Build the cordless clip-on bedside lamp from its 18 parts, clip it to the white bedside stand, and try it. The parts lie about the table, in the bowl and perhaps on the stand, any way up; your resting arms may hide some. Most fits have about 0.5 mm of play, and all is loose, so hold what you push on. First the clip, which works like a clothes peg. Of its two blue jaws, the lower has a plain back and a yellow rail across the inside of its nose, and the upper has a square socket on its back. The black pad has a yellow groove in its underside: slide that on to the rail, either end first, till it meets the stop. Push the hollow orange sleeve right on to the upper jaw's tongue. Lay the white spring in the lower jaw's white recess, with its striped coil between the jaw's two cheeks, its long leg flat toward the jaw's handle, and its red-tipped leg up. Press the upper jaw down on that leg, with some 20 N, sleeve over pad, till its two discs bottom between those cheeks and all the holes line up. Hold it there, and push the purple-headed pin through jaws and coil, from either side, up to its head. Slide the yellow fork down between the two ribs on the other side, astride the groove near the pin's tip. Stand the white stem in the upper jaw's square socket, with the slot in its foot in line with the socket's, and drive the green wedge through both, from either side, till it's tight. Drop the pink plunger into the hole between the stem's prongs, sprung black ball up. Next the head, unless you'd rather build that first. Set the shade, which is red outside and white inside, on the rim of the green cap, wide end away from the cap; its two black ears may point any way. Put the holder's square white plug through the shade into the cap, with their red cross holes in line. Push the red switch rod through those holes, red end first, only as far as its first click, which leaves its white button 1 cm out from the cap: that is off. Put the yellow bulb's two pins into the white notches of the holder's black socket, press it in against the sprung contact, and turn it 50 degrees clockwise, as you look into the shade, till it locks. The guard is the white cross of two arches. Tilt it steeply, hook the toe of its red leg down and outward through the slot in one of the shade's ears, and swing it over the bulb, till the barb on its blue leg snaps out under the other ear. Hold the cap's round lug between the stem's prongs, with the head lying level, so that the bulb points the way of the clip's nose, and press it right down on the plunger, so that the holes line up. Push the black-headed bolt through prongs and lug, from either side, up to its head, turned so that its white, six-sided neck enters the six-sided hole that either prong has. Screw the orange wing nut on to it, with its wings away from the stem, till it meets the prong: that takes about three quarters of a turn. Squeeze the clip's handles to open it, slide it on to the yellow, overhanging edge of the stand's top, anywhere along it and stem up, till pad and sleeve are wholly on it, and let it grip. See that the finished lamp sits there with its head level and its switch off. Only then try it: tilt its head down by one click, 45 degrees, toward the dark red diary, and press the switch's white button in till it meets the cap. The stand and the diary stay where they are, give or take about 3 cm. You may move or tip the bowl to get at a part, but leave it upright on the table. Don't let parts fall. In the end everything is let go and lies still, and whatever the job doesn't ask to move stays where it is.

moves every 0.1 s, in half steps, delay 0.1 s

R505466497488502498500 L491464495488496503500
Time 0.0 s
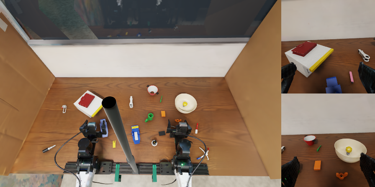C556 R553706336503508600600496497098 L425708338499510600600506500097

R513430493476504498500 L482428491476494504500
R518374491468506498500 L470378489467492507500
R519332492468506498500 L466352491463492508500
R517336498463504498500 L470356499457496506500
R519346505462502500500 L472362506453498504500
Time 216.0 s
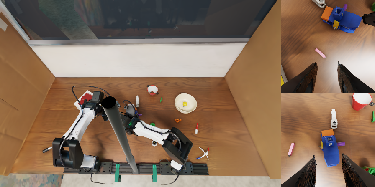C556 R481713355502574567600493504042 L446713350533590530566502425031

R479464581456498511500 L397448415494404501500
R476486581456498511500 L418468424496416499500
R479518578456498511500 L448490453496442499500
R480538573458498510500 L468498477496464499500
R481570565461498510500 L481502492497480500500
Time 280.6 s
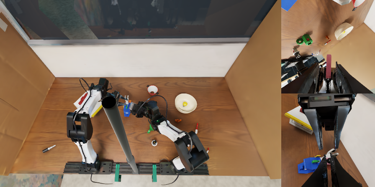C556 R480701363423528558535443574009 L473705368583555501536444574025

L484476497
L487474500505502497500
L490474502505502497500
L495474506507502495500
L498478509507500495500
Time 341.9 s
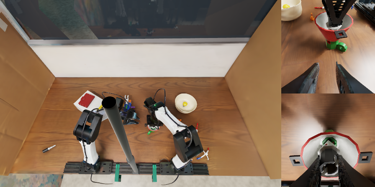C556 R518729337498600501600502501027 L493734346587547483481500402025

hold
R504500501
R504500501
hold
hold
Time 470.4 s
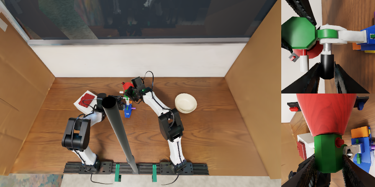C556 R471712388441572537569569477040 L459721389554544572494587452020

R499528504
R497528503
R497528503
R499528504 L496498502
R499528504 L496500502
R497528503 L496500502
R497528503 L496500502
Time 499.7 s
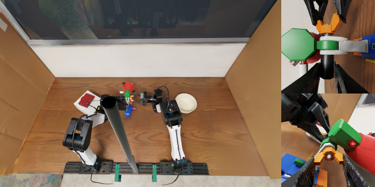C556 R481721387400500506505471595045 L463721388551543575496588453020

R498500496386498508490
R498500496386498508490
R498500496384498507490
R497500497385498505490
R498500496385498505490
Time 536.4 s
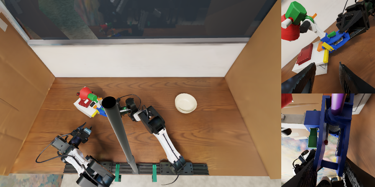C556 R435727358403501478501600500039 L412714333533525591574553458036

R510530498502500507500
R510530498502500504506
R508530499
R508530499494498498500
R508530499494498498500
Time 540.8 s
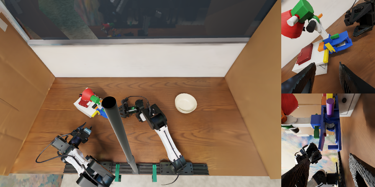C556 R448732362402498478497600503065 L412714333533525591574553458036

R505492484498494499500
R505492484498494499500
R504492485
R503490490
R501486493
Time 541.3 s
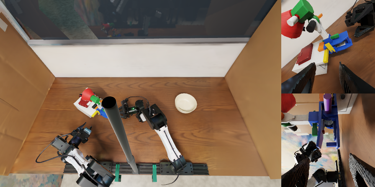C556 R449733360403498476498600501065 L412714333533525591574553458036

R500486497
R498490499
hold
hold
hold
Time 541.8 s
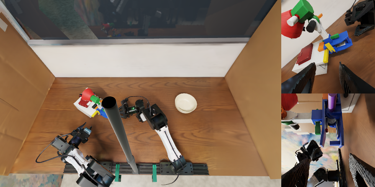C556 R449731360403498476497600502065 L412714333533525591574553458036

L504466514496500505500
L510432526492498509500
L505394555482494513470
L496374576473486514470
L487376592463478514488
L481384600458470517500
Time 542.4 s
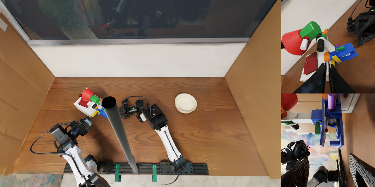C556 R449731360403498476497600502065 L417694343534538586568553450002

L477396612454464525500
L473400620457462532500
L470422620460462534500
L467442617461462536500
L470468594471468530500
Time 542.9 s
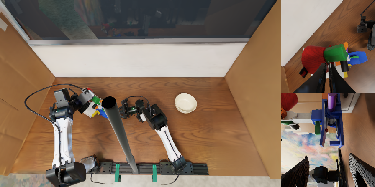C556 R449731360403498476497600502065 L418678366517571569569542440002

L475484580480474528500
L467510548492480519500
L462522531503486512500
L471514517507492508500
L483514505501496506500
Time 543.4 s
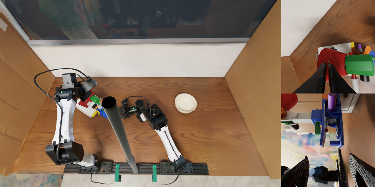C556 R449731360403498476497600502065 L413681377502577563570544444002

L490498502
L492496504
L493496505
L493494505
L496496502
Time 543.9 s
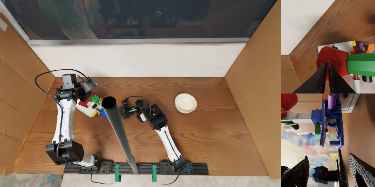C556 R449731360403498476497600502065 L412681377501577564570545445002

L497498500
hold
hold
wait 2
L496512502
L493528505
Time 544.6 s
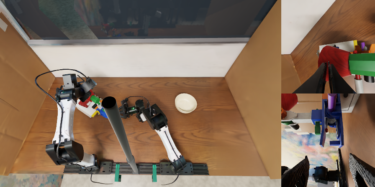C556 R449731360403498476497600502065 L412682377500577564570546445002

L488538506
L484538507
L481532511
L482536513
L480544512
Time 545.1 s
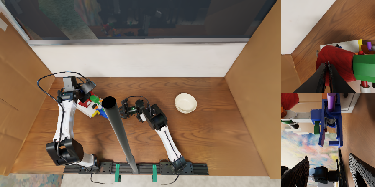C556 R449731360403498476497600502065 L409686379499575566569548447002

L480554512493500497500
L485552509490500497500
L487558507488500496500
L489554507491500495500
L491544508495502496500
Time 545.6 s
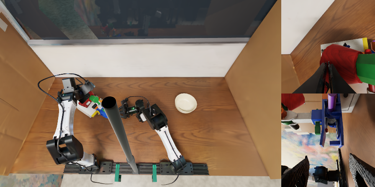C556 R449731360403498476497600502065 L405692381498575566570548447002

L498532506495502496500
L501530506494502495500
L501532508495502496500
L498536509495502496500
L498540506494502495500
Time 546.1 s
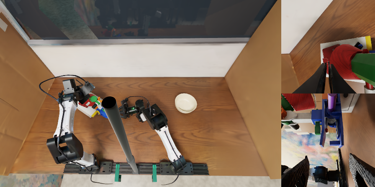C556 R449731360403498476497600502065 L404695382498575566569549447002

L498536506494502495500
L501528506494502495500
L503522505497502495500
L505520504497502495500
L503520503497502495500
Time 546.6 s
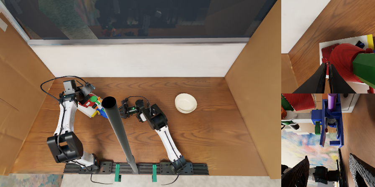C556 R449731360403498476497600502065 L403698382497576565570548447002

L503516503497502495500
L503514503495502496500
L503510503
L502504501
hold
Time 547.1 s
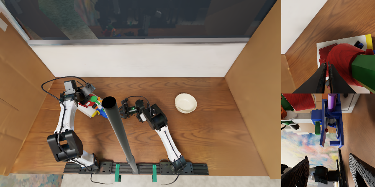C556 R449731360403498476497600502065 L404700383500577564570546445002

hold
hold
L493446499509500502500
L486394499517500504500
L483404502521496493500
L487440497522496482500
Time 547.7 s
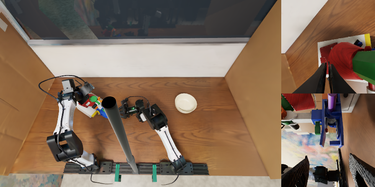C556 R449731360403498476497600502065 L401693382500575566571547447002

L486472492531494458500
L485478493542494439500
L493484471547500425500
L508486452549508419500
L527496419548520418500
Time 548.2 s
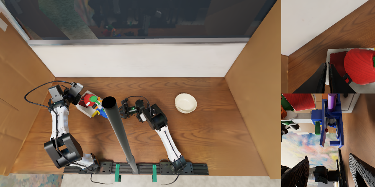C556 R449731360403498476497600502065 L392692381514551585586536464002

L541504397546530417500
L558518383538538428500
L570530377527544434500
L569534404516538448500
L561534431505532458500
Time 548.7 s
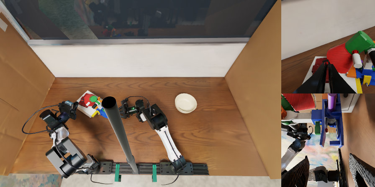C556 R449731360403498476497600502065 L396698361540514591590514459002

L557528471498524468500
L551528497493516477500
L537520504491508482500
L526512503492504488500
L514506501495500493500
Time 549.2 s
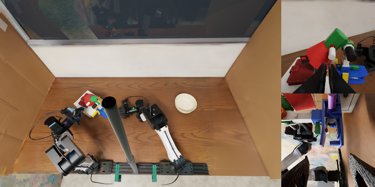C556 R449731360403498476497600502065 L403701358550509586587502450002

L512506502
L512504502
L509504502
L506502502
hold
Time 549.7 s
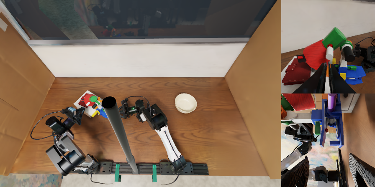C556 R449731360403498476497600502065 L404702358550509586586499450002

hold
hold
hold
hold
hold
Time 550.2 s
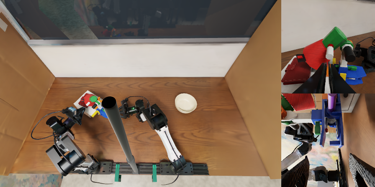C556 R449731360403498476497600502065 L404702358549509586587499450002

hold
hold
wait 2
L505500504
L507498508
L508500512
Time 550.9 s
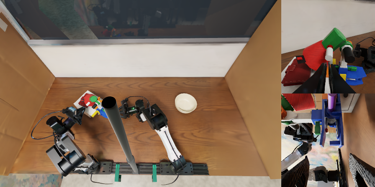C556 R449731360403498476497600502065 L405702359550509586586501450002

L506500515
L504502514
L500504510
L496506505
L495506503
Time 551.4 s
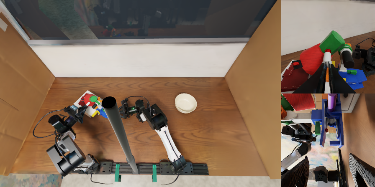C556 R449731360403498476497600502065 L407701360550509586586501450002

L495506503
L496506502
L497506503
L497504503
hold
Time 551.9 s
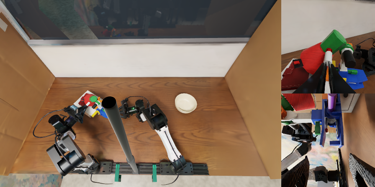C556 R449731360403498476497600502065 L406702361550509586587500450002

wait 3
L502498504
L503498505
L505496509
L505496509
L504494511
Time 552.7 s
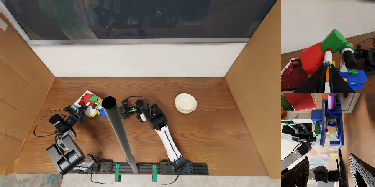C556 R449731360403498476497600502065 L407702361550509586587500450002

L504490511
L505488509
L506486512
L506484512
L507482513
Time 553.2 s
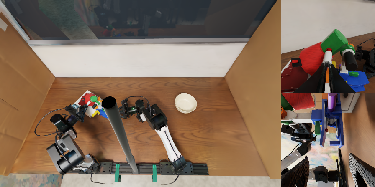C556 R449731360403498476497600502065 L408702363549510587587498451002

L507486513
L507488513
L504490511
L501494508
L499494507
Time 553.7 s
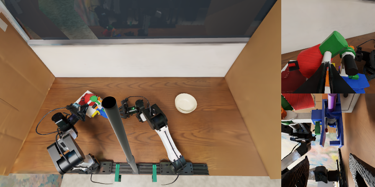C556 R449731360403498476497600502065 L409702364549510586587499451002

L501494506
L501492506
L501492506
L501492506
L501492506
L501494506
L499494504
L499494502
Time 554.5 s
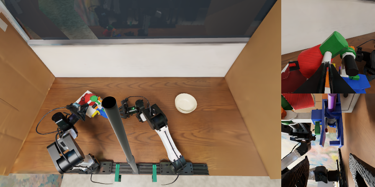C556 R449731360403498476497600502065 L409702365550510586587499450002

L499496502
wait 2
L487492487503498503500
L476488473505496504500
L472488465505498504500
L474490459506500505500
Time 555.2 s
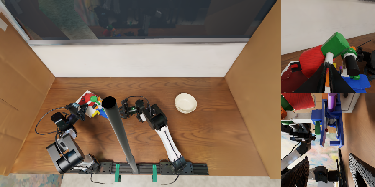C556 R449731360403498476497600502065 L406701363548509587588499452002

L469478455510504510538
L460464450512504514538
L471470453511506512518
L488484457511508512500
L502504463505508504500
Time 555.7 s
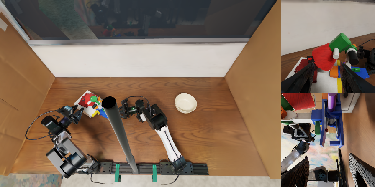C556 R449731360403498476497600502065 L400698357548510587588501452039

L501506467505506504500
L500502472506504505500
L498502473506504505500
L498502473506504502500
L497500472506502502500
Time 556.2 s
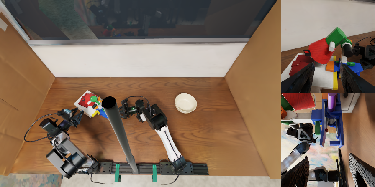C556 R449731360403498476497600502065 L400701353549510586587498451039

L496498476506502502500
L498494480506502505500
L498490486508502506500
L497490488508502506500
L497490488507502503500
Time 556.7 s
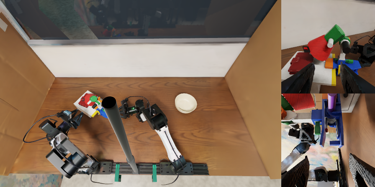C556 R449731360403498476497600502065 L399702352550511586587497450039

L497490488507502503500
L500492490
L503494493
L504498495
hold
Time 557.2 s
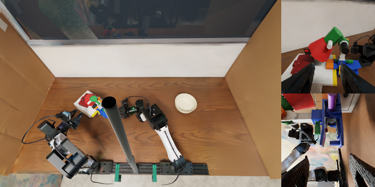C556 R449731360403498476497600502065 L399700350551509586586502449039

L501506498
L500506500
L500506500
L500506500
L500506500
L500506500
L500506500
L500506500
L500506500
L500506500
L500504500
hold
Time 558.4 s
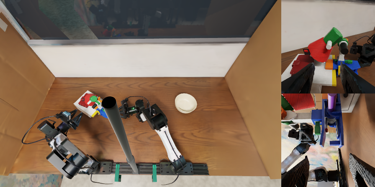C556 R449731360403498476497600502065 L399700350551509586586501449039

hold
hold
hold
hold
hold
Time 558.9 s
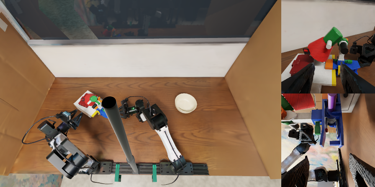C556 R449731360403498476497600502065 L399700350551509586586500449039

hold
hold
hold
hold
hold
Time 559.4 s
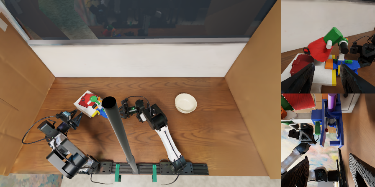C556 R449731360403498476497600502065 L399700350551509586586500449039

done
